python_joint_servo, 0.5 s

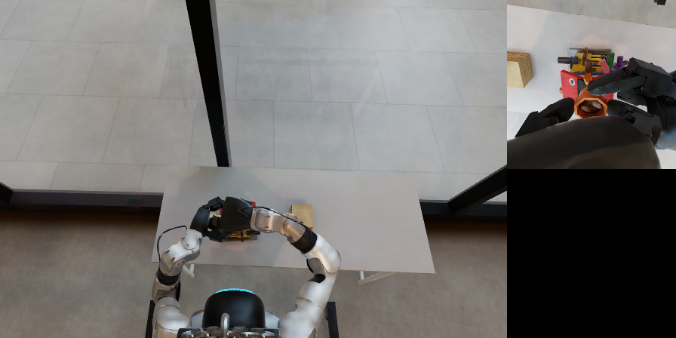R joints -76 -44 44 -2 -21 -28 37, 294 11 271, 21 1 -98, -9 100 -1, 37, tips -21 64 130, -23 108 124, -51 43 53. L joints -34 21 0 -34 -57 76 33, 298 18 273, 10 -99 -1, 99 10 -3, 51, tips 21 48 128, 19 104 127, 47 33 51. Camera 31 -30 1110, 45 -1 -89, 0 -100 2
right.servo_j([-1.330, -0.761, 0.760, -0.026, -0.373, -0.497, 0.647])
right.gripper.move(0.037)
right.move_thumb(-0.021, 0.064, 0.130)
right.move_index(-0.023, 0.108, 0.124)
right.move_middle(-0.051, 0.043, 0.053)
left.servo_j([-0.595, 0.369, 0.004, -0.601, -0.987, 1.325, 0.569])
left.gripper.move(0.051)
left.move_thumb(0.021, 0.048, 0.128)
left.move_index(0.019, 0.104, 0.127)
left.move_middle(0.047, 0.033, 0.051)

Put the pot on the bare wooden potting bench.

right.gripper.move(0.000)
left.servo_j([-0.609, 0.385, -0.034, -0.584, -1.055, 1.294, 0.638])
left.gripper.move(0.053)
left.move_thumb(0.021, 0.049, 0.128)
left.move_index(0.019, 0.103, 0.126)
